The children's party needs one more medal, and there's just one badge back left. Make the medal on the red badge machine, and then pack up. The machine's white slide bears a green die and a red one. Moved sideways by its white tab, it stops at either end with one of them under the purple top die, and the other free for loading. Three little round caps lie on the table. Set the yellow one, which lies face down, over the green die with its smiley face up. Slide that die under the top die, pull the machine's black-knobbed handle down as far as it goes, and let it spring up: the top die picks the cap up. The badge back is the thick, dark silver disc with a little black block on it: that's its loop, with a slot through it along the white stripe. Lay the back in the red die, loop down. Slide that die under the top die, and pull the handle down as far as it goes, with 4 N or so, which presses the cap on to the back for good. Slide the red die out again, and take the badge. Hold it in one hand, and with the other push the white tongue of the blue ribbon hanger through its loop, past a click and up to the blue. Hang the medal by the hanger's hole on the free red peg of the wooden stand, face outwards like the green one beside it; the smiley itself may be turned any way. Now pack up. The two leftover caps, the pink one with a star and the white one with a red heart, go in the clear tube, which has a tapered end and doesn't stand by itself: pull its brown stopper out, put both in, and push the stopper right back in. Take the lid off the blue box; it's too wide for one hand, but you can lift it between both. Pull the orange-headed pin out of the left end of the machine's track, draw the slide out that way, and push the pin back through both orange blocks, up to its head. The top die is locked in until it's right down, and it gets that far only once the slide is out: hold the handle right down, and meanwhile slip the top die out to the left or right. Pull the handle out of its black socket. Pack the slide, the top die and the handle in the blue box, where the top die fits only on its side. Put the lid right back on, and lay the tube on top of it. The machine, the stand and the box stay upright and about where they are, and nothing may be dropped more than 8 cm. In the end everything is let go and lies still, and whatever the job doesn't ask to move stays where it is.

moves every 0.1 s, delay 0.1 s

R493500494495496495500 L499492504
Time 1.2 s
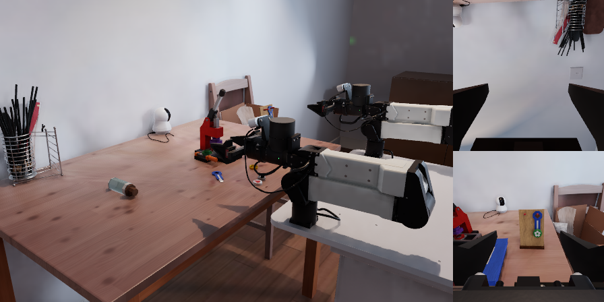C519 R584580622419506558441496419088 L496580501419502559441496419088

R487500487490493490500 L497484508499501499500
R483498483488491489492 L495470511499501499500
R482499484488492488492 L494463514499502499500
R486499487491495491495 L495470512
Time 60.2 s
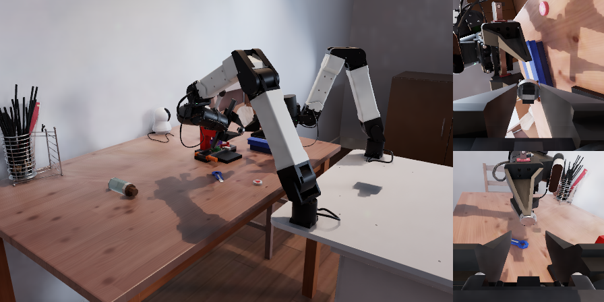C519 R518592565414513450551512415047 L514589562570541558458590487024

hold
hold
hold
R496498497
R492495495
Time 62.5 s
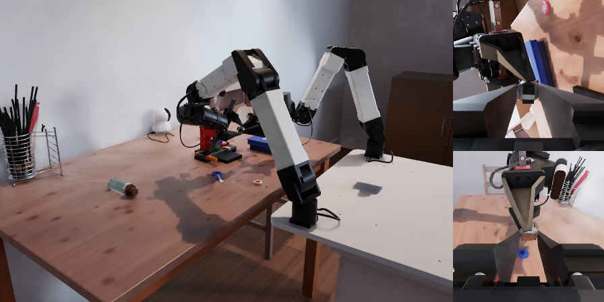C519 R512589562414513450551512415025 L514589562571541558459590487024

L500500500500500500521
L500500500500500500517
hold
hold
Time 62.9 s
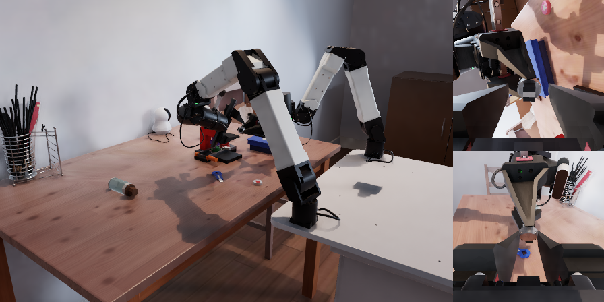C519 R513590561415513449552512416025 L514589562571540558459590487044

hold
hold
hold
hold
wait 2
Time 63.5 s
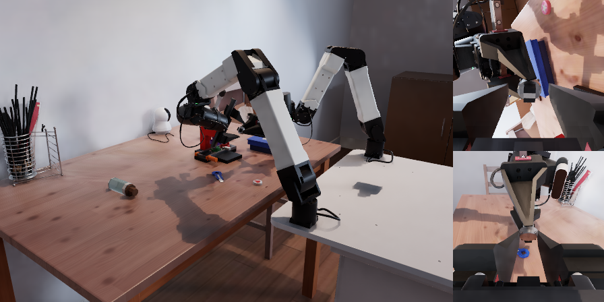C519 R513590562414513450552512415025 L514589562571540558459590487044

hold
R505503503 L496499497
R511506507 L493497494
R505506516496501496490 L487493489
R496503521492502492490 L484491487
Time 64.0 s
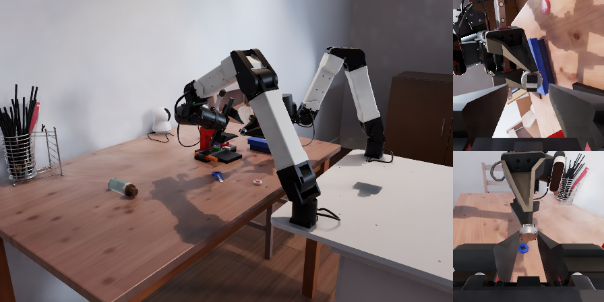C519 R514592564414514451551511414025 L511588561570540559459590488044

R489500524488504488490 L490495490
R488501522486504485490 L498500494
R489500521484504484490 L502502498
R491499520484504483490 L502501499
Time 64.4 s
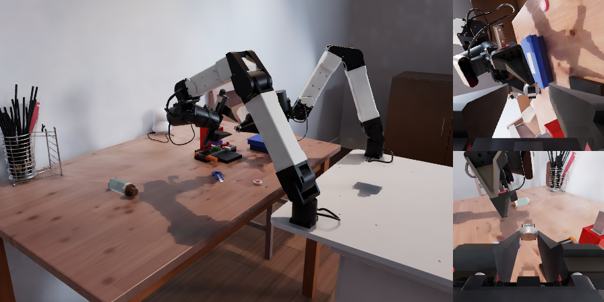C519 R509591575413520455544489411025 L507586558570540559459590488044

R493497518484504483490 L502501499
R494495516484505484490 L502501499
R496492515484505485490
R497491514485506485490
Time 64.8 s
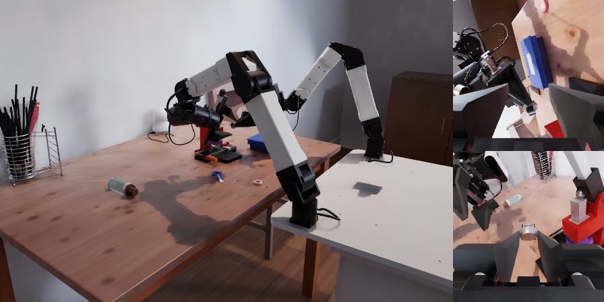C519 R506590582414528457532465412025 L507586558570540559459590487044

R499489514485506485490
R500489512485507485490
R501488512484507485490
R502488511484508485490
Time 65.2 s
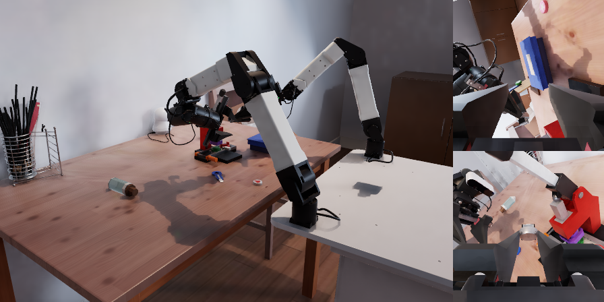C519 R505586588416536460516445418025 L507586558570540559459590487044

R503487511485508485490
R504487510485509485490
R505487509485509485490
R505487508485510486490
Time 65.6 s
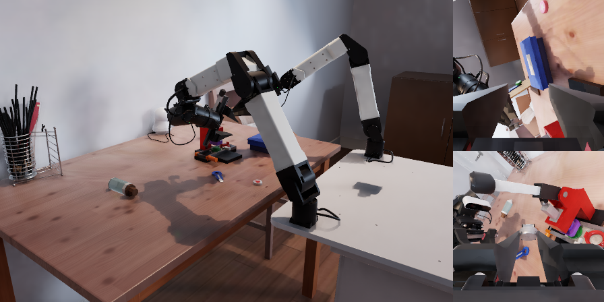C519 R505581591418542461498431428025 L507586558570540559459590487044

R506487508486510486490
R506487508486510486490
R506488507486511486490
R506489506486511486490
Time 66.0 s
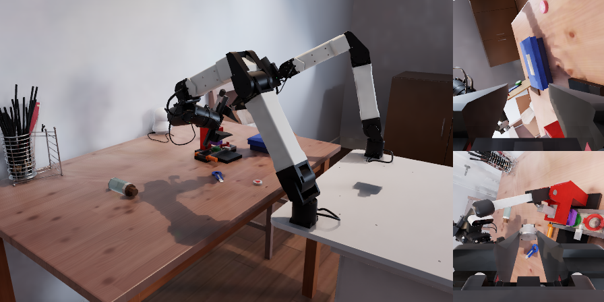C519 R507577595421550464477422442025 L507586558570540559459590487044

R507490506486511486490
R507490506486512487490
R506492505487512487490
R506493505487512487490
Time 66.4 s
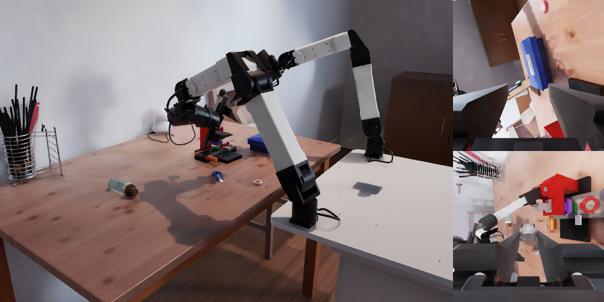C519 R508573597425556466457419461025 L508586558570540559459590487044

R505495505487512487490
R505500505487513486490
R504503504487513486490
R503503504487513486490
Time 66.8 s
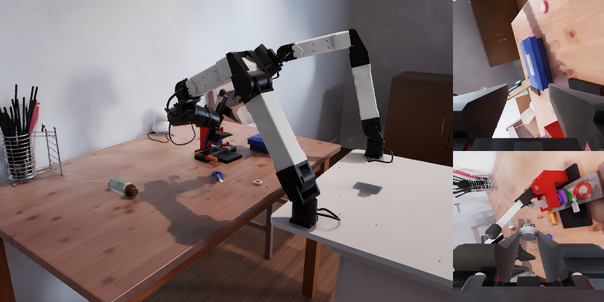C519 R509570599429562468440422481025 L508586558570540559459590487044

R501505504487514486490
R501508504487514486490
R500511504488514486490
R499513504488514487490
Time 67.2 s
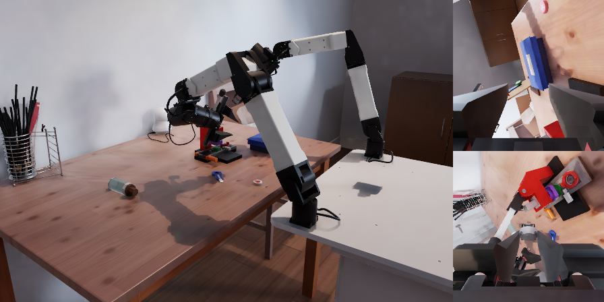C519 R509572600434568469427431504025 L508586558570540559459590487044

R497516505488515487490
R495518505488515487490
R493522506489515487490
R493525505489515487490
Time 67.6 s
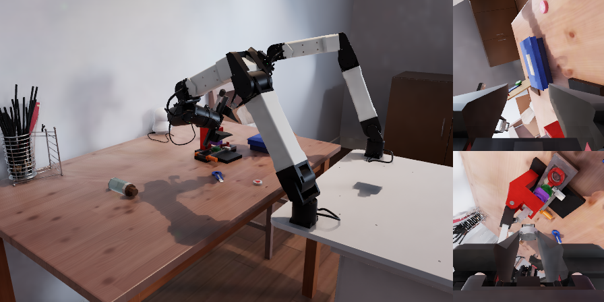C519 R507578602439574470421445527025 L508586558570540559459590487044

R490529506489515487490
R488531506489515487490
R487534506490515487490
R487536506491515487490
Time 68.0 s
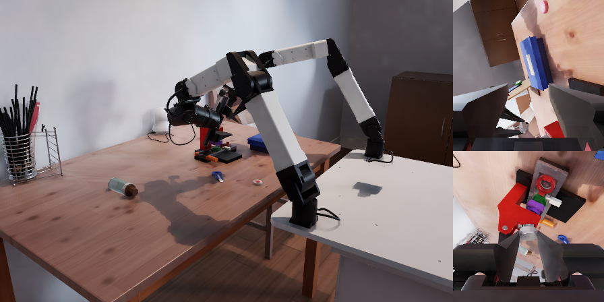C519 R502589604445578471421462548025 L508586558570540559459590487044

R491527504493511491490
R493524503494508493490
R492522503495507494490
R493523503496506494490
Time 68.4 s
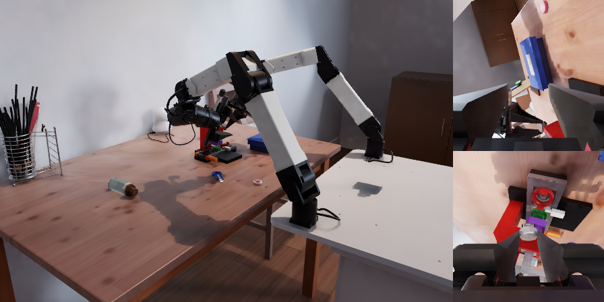C519 R497600606450582472425475561025 L508586558570540559459590487044

R496520502497505495490
R498516502498504496490
R499513501499502498490
R501512501
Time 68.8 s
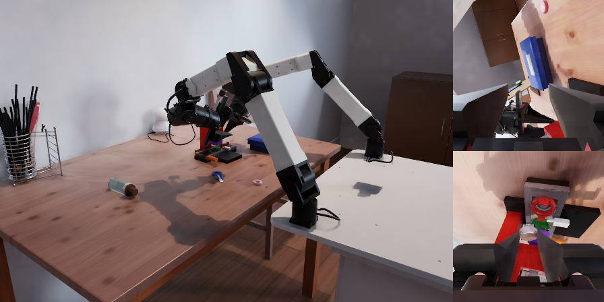C519 R495605607451583471427479565025 L508586558570540559459590487044

R501511501
R501511501
R501511500
R502512500
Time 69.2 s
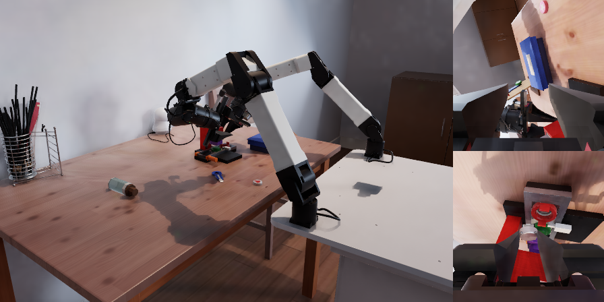C519 R495608607451582472427479565025 L508586558570540559459590487044

R502509500
R502506500
R502504500
R503504500
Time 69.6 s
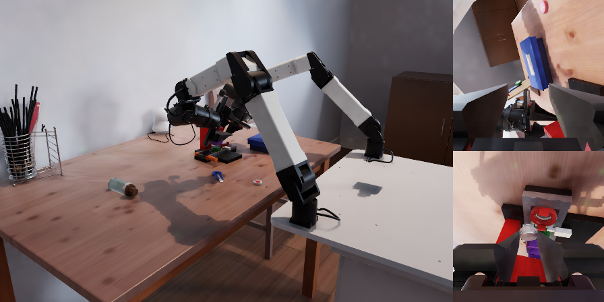C519 R495610607451582472427479565025 L508586558570540559459590487044

R503503500
R502502500
hold
hold
